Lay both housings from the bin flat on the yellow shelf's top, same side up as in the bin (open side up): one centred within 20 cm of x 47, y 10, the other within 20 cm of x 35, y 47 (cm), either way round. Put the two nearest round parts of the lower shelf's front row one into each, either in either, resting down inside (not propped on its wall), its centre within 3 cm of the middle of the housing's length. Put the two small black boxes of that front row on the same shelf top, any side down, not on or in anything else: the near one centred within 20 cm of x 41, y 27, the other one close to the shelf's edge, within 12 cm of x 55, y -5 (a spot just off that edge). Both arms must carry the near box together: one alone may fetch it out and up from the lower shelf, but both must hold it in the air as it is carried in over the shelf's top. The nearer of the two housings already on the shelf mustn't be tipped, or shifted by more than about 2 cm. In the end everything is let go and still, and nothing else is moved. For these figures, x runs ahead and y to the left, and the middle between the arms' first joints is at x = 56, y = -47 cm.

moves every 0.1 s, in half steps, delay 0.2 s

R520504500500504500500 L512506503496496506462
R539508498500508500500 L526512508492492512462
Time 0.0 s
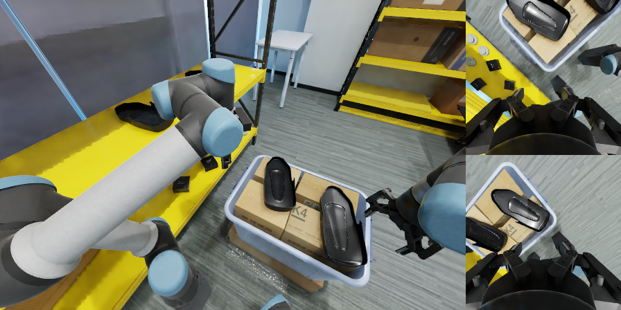C545 R595612290499600502532502405085 L489609352498600498530499404085

R578516494500518500500 L557528516486484524462
R613524487500526500500 L585542524480476533490
R630530482500530500500 L624562533480464539471
R635532475500532500500 L655578538484452542485
R618528474500528500500 L679590543493442538500
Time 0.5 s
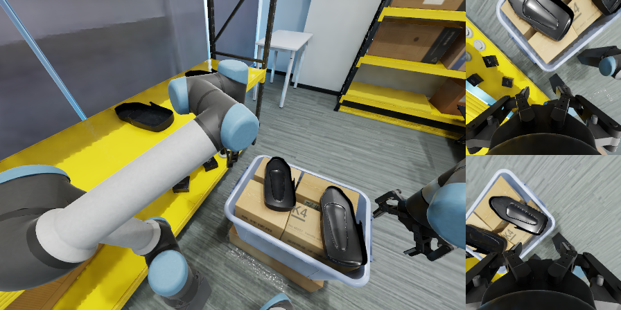C545 R605614290499600502524502403085 L497612354489599492537497407048

R597526477500522500500 L692600544502434530500
R564518482500514500500 L700606542513426518500
R539514489498510501500 L707608542519422509500
R521510493 L710610540525416498500
R509506496 L712610539530412489500
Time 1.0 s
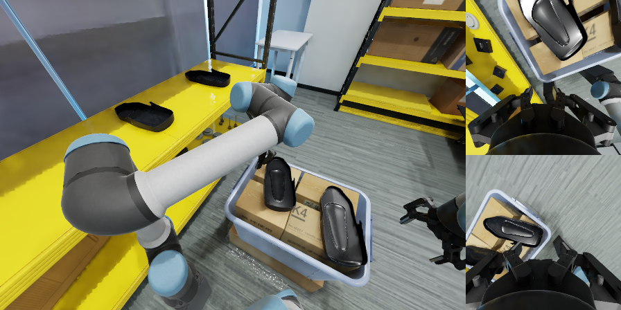C545 R619617287500600502513502401085 L521624360477596485562503422046

R505504498 L704606536529412483500
R504504498 L696600533530414478500
L672590528525424478500
L650580523523432479500
L617566518516446482500
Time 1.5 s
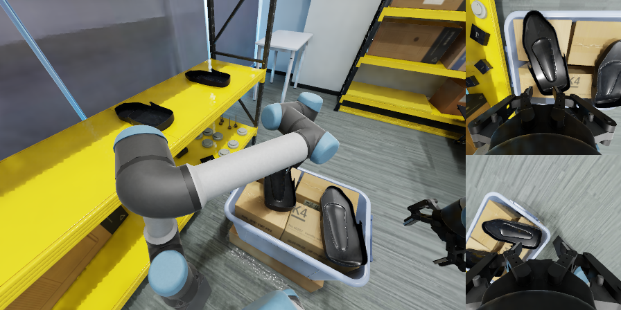C545 R621618286500600502511502401085 L552639367489599492590507457046

L591552512513458485500
L558538507507472490500
L535526504505484496500
L518518501502492499500
L508514499
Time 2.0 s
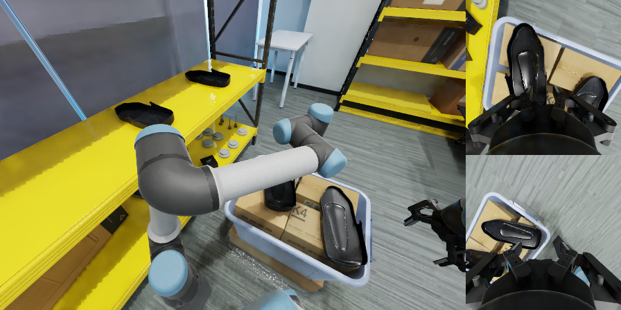C545 R621618286500600501511501401085 L569648370500600499599500484046

L504510498
L501508497
L499508498
L499506498
L499504498
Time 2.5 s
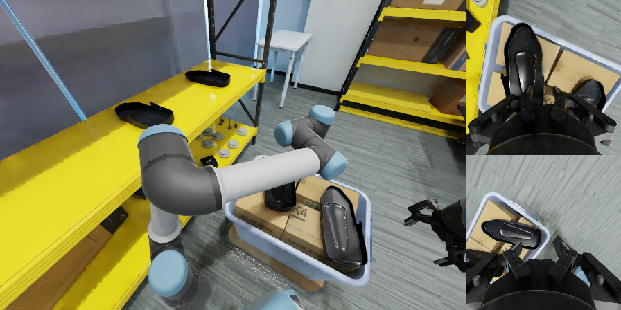C545 R621618286500600501511501401085 L571649370500600500599500486046

hold
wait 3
L499514498
L500530496499498498500
L500562496
L502588495
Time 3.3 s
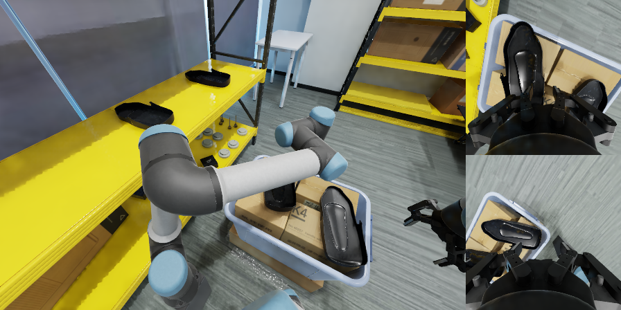C545 R621618286500600501511501401085 L571650370499600500599501486046

L502602495
L501608497
L501594497
L501580497
L501564497
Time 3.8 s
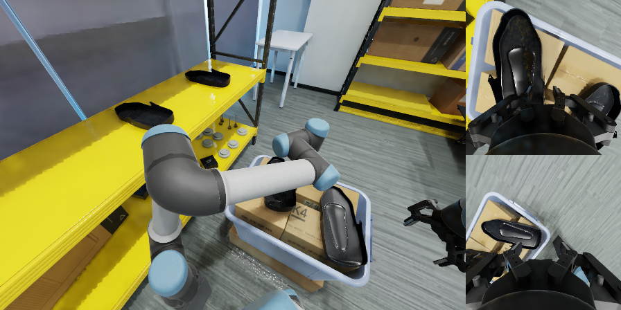C545 R621618286500600501511501401085 L571663369500600500599500487046

L502552499
L500534500
L500522500
L500512500
L500506500
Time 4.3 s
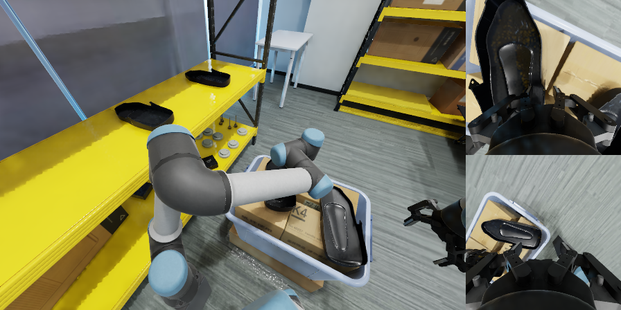C545 R621618286500600501511501401085 L571672369500600500599500487046

hold
hold
L500500500500500500460
L500498500500500500460
L500498500500500500460
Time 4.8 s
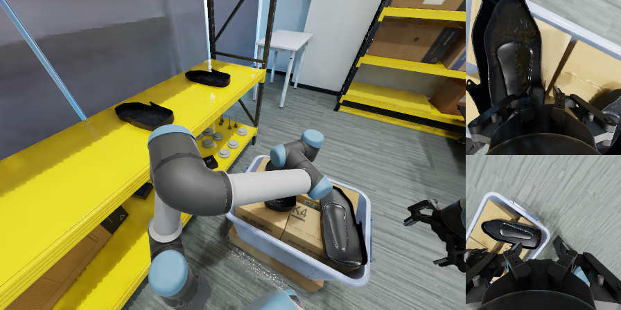C545 R621618286500600501511501401085 L571673369500600500599500487046

hold
L500498500500500500463
L500498500500500500477
L500480500500500500491
L500464500500500500493
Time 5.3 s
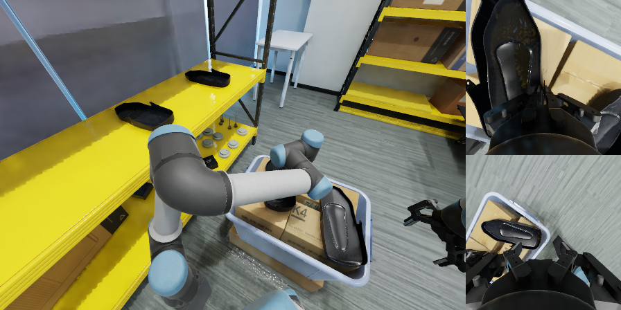C545 R621618286500600501511501401085 L571673369500600500599500487007

L500434500502500499493
L503408501502500499493
L503406501
L503412501
L503434501
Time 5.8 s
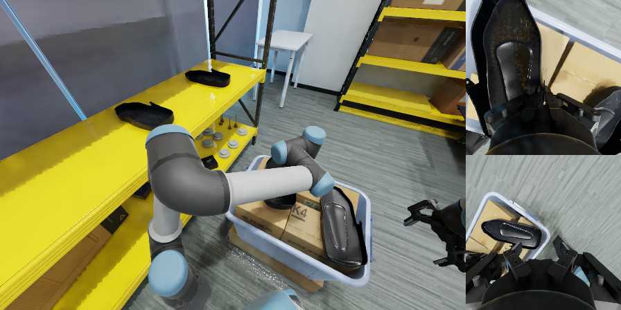C545 R621618286500600501511501401085 L571668369499600499599501487007

L502456499
L502472499
L502482499
L502486499
L503488501
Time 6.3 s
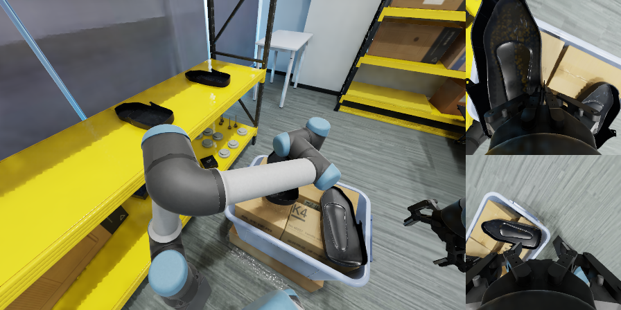C545 R621618286500600501511501401085 L571660369499600500599501487007

L503490501
L501492502
L500496500
hold
hold
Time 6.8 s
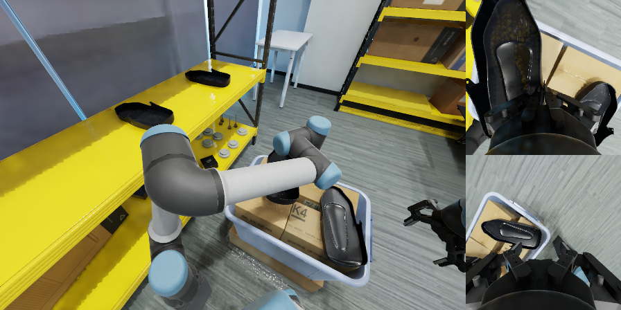C545 R621618286500600501511501401085 L571658369500600500599500487007

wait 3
L485492505498502501493
L468480508497506503493
L429454516494514507493
L396430527491522510493
L360402534490530511493
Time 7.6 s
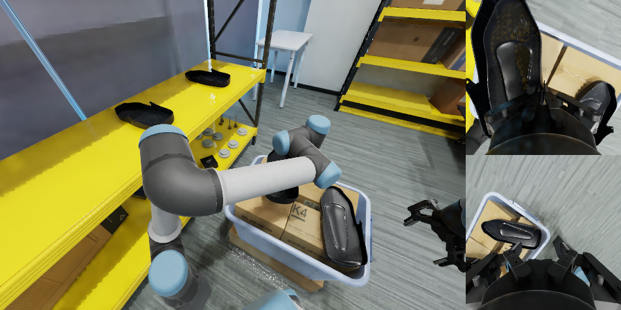C545 R621618286500600501511501401085 L570657369500600500599500486007

L334384541488536512493
L315372543487538510493
L305364543487538510493
L297362540486536508493
L291362538487536506493
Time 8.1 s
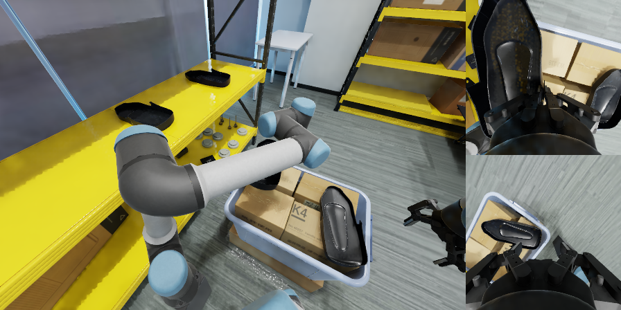C545 R621618286500600501511501401085 L549643374493600495596505471007

L288366531487532501493
L287368527488530497493
L283374518488526492493
L281378510488522488493
L280386497490518483493
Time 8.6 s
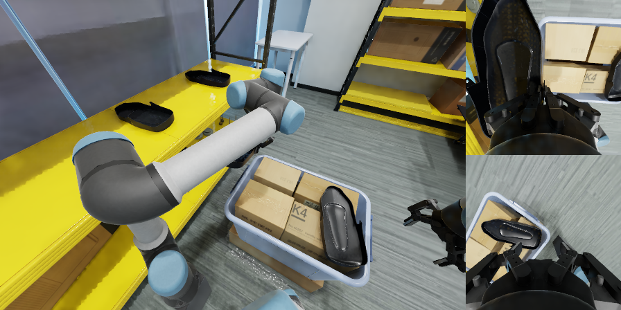C545 R621618286500600501511501401085 L519623380490599490589505454007

L279392486492514477493
L280398473497510473493
L282404463500506470493
L281408451505504472493
L281412440508504474493
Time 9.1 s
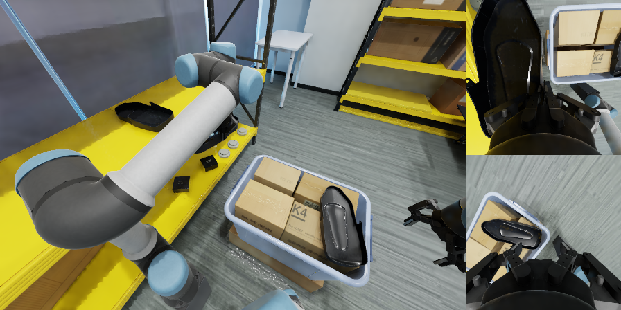C545 R621618286500600501511501401085 L486606379498599486584494446007

L282416428511502480493
L282420417512502484493
L282428409511498491493
L283434400508494494493
L282444393504488498493
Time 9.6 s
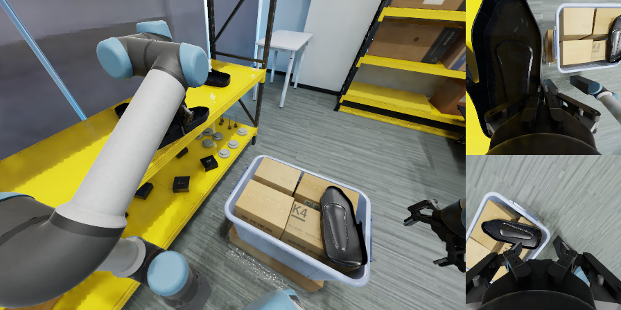C545 R621618286500600501511501401085 L453593371510599490582486444006

L282452389501482502493
L282462384497478503493
L283470380493474505494
L282478378492472506494
L284484377490472507494
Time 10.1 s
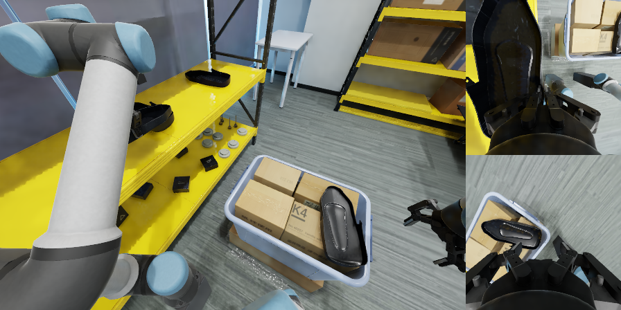C545 R621618286500600501511501401085 L420585355511599493585486449006

L283488375492474506494
L283492375492476506494
L284496373493480505494
L283498371493482505494
L284502368495488504494
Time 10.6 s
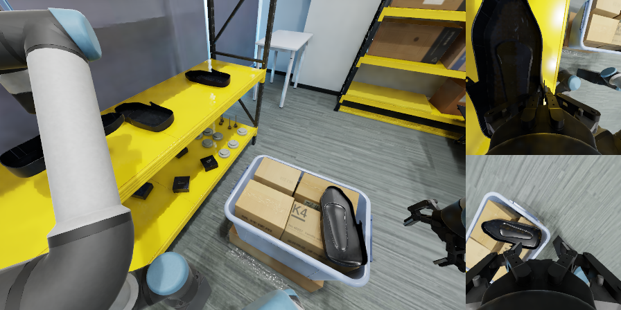C545 R621618286500600501511501401085 L387582338509599490592488462006

L286506368497492503494
L285510366501496502494
L287514365503502503494
L286520363508506503494
L288526362511510504494
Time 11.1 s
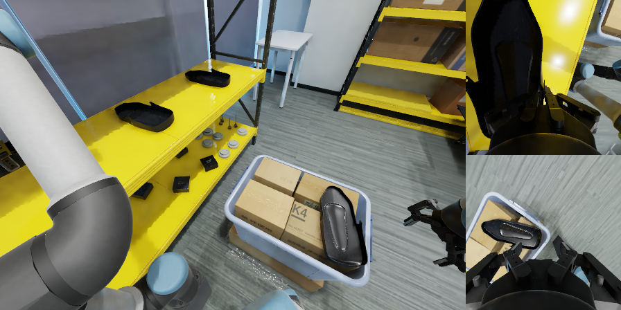C545 R621618286500600501511501401085 L355583319508599489594489467006

L290538361514516507494
L292550362515518509494
L310578372515520509494
L326602385515520509494
L374618414512516508494
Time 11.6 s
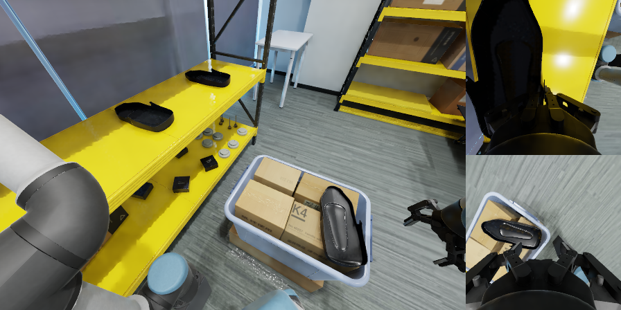C545 R621618286500600501511501401085 L324587299504600495592494461006

L418626443509510505494
L454614466503506503494
L477600482
L489578490
L495562493
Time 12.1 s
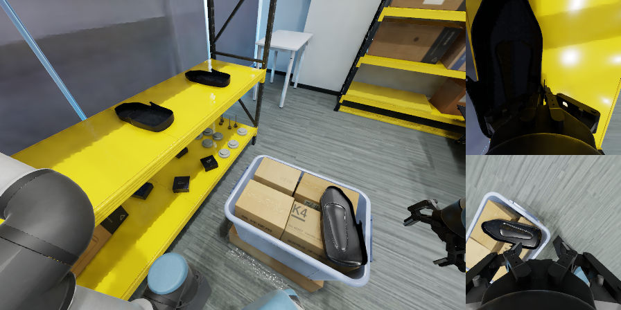C545 R621618286500600501511501401085 L306603287500600500589500454006

L498542495
L500528496
L500516496
L500508496
L500504496
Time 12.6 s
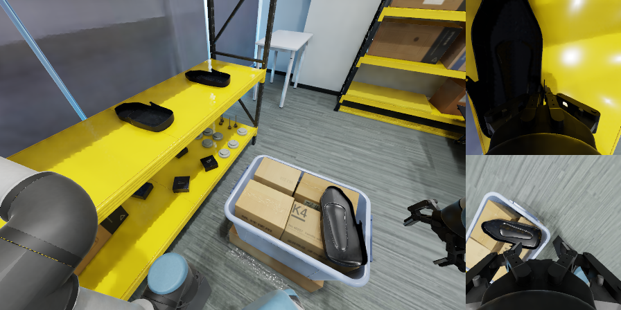C545 R621618286500600501511501401085 L305611287500600500589500454006

L500502496
L500502496
L500502496
hold
hold
hold
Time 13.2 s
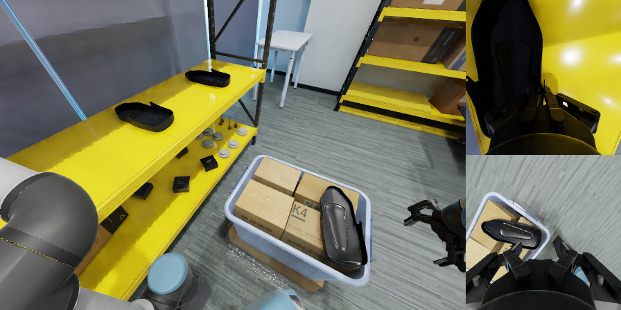C545 R621618286500600501511501401085 L305612286500600500589500454006

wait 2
L501498502500500500540
L501498502500500500540
L501480502500500500540
L501462502500500500540
L509422505497498499533
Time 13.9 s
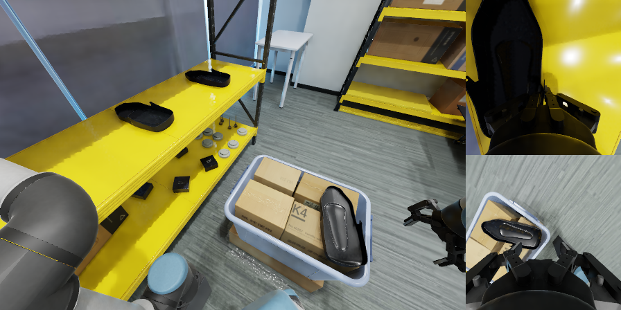C545 R621618286500600501511501401085 L305612286500600500589500454010

L519388509495496498518
L569384528482488493500
L619388546468480488500
L668418563456474485500
L701444573446470482500
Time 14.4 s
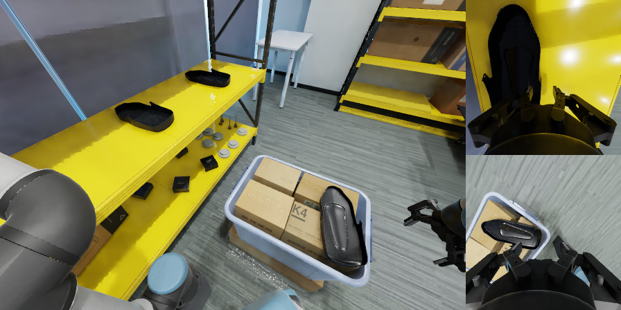C545 R621618286500600501511501401085 L309600287501600497590498456046

L720472577443470484500
L729492578442472487500
L733508576441476489500
L735516575442480493500
L736524573443486495500
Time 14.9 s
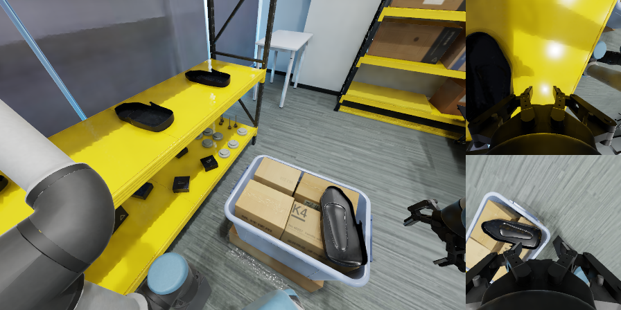C545 R621618286500600501511501401085 L338592298512595472594480473046

L737528570446488496500
L738532567447492499500
L737534565450494500500
L739536565451498502500
L738538563453500503500
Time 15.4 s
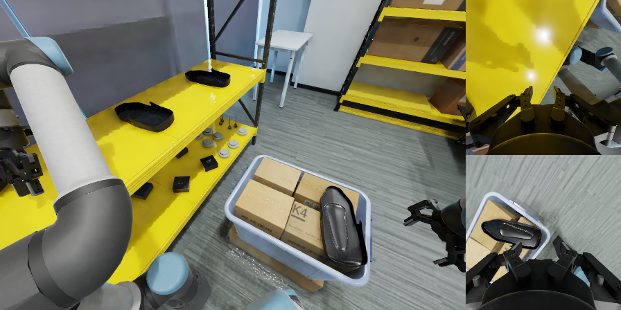C545 R621618286500600501511501401085 L373596310519583448595471488046

L739540560454504505500
L738542558457506506500
L738544554458510510500
L739544551460512513500
L740548547464516518500
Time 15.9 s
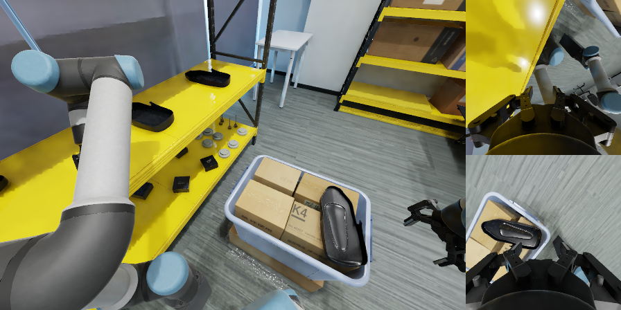C545 R621618286500600501511501401085 L409602320517569430595470494046

L741550544466520522500
L740554538471526528500
L740558533473532534500
L739562525483540536500
L738566519491544539500
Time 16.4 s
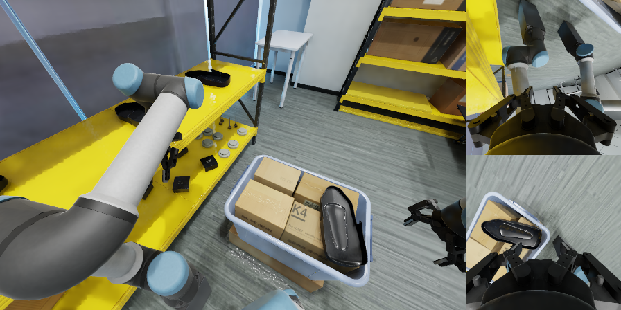C545 R621618286500600501511501401085 L445609328505556417597478490046

L738572508506544534500
L739576501518542531500
L742578493534536522500
L741578487544530515500
L743578482555522506500
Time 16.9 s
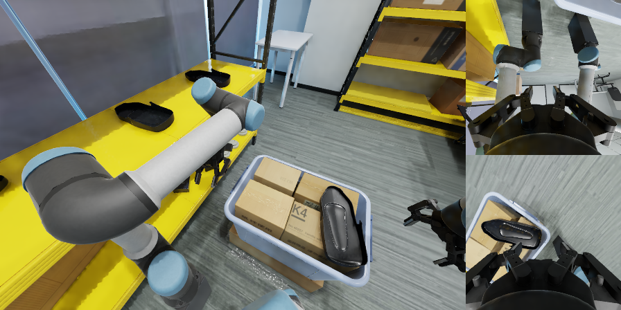C545 R621618286500600501511501401085 L483620332474554420595497468046

L745578479563516498500
L747578476570508491500
L748578473574504485500
L748578471576500479500
L749576468578496474500
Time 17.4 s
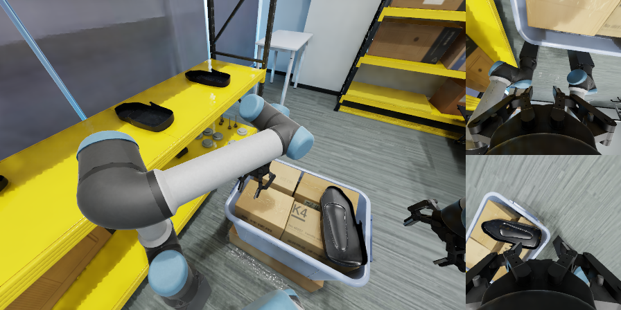C545 R621618286500600501511501401085 L515630330466573441591509460046

L748576467578492470500
L748576467579488467500
L741574465578486463500
L734572466574484460500
L709564468566484462500
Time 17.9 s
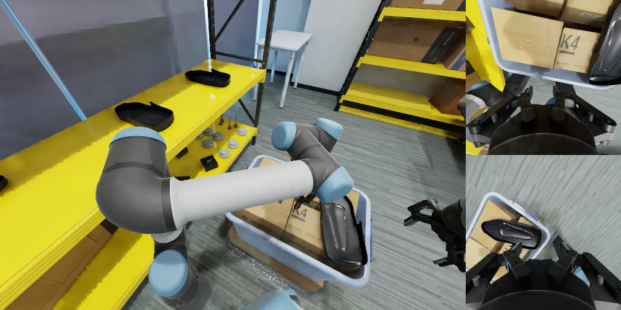C545 R621618286500600501511501401085 L552642326479595476593512466046

L684558471558486463500
L644546475545488469500
L611536479535492476500
L574526485523494483500
L545518489514496492500
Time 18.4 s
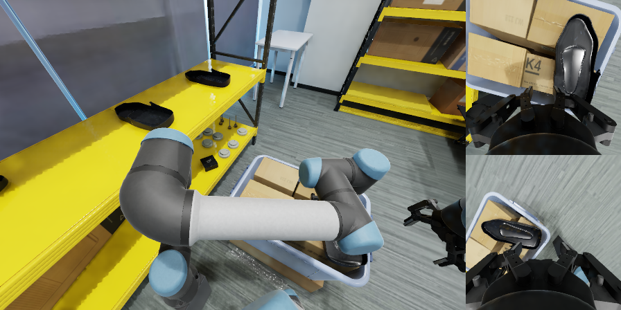C545 R621618286500600501511501401085 L582650322498600508597503476046

L525514491507498497500
L513512494
L507510495
L503508497
L503508497
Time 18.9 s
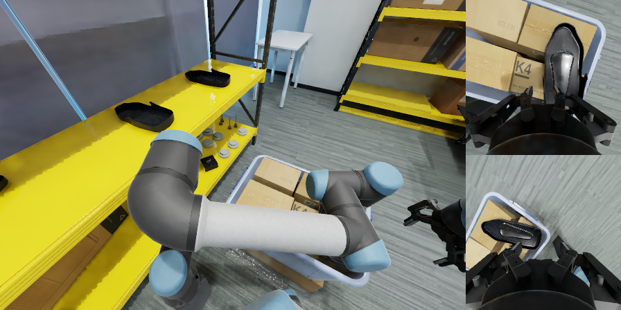C545 R621618286500600501511501401085 L589652321504599516598500479046

L501506497
hold
hold
hold
hold
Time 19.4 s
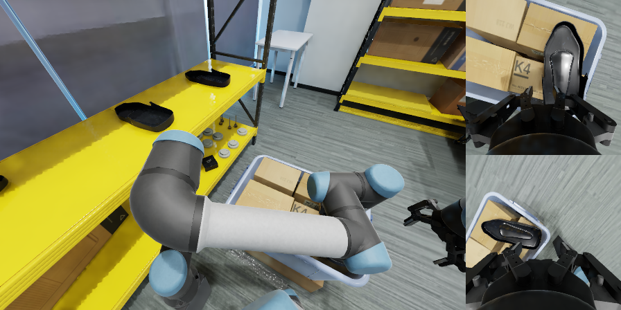C545 R621618286500600501511501401085 L589653321503599516598500479046

hold
L499514498
L498530495
L499562498500498500500
L500588500
L502602505
L502608510
L502594510
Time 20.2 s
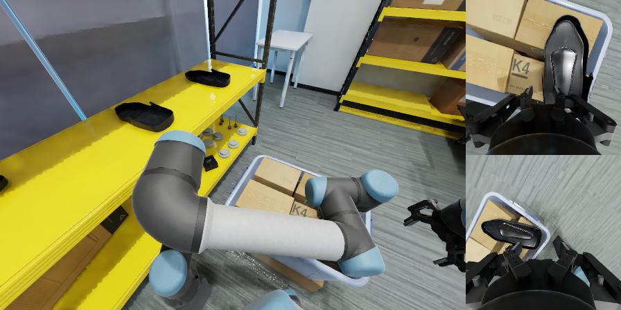C545 R621618286500600501511501401085 L589661320503599516598500479046

L501580513
L500562511
L500552511
L500536509
L501522506
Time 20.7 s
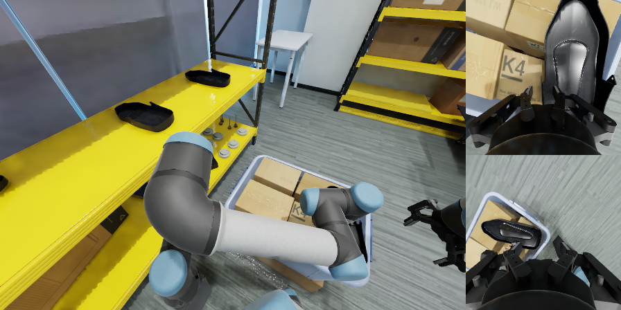C545 R621618286500600501511501401085 L590673321503599516598500479046

L501512506
L500506504
L500502504
L500502504
L500500504
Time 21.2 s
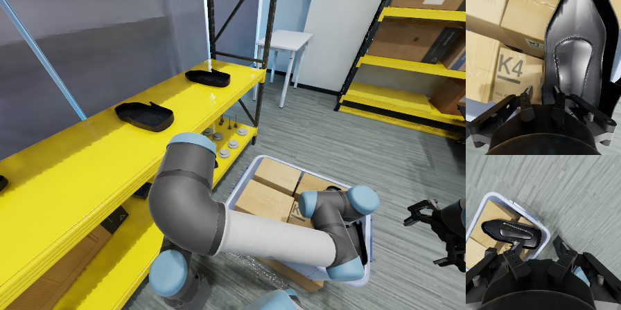C545 R621618286500600501511501401085 L590676322503599516598500479046

hold
hold
hold
L500498500499500498460
L500498500499500498460
L499498498499500498460
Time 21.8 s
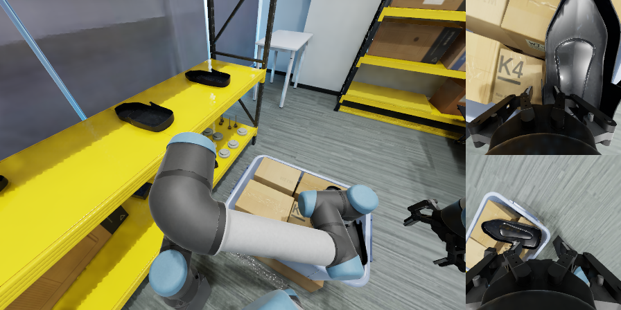C545 R621618286500600501511501401085 L590676322503599516598500479046

hold
L499496498500500500463
L500496500500500500477
L500480500500500500490
L500466500501500502493
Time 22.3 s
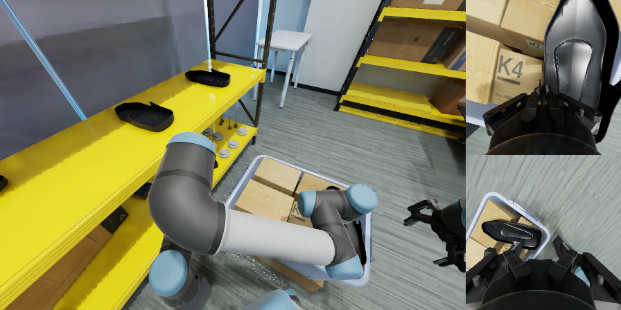C545 R621618286500600501511501401085 L590676322504599516598500479009

L500440500501500502494
L500416500501500502495
L500412500500500500495
L502416499500500500495
L502438499
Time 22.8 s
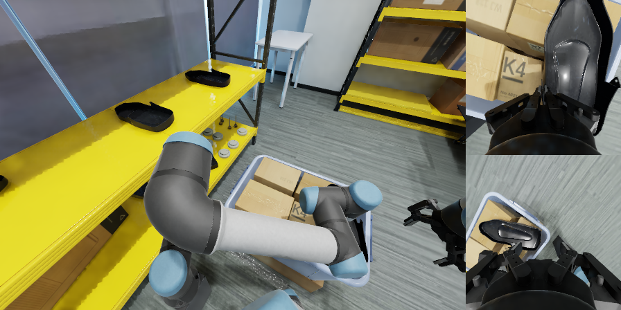C545 R621618286500600501511501401085 L590669322503599516598500479005

L502458499
L502474499
L502484499
L502492499
L502496499
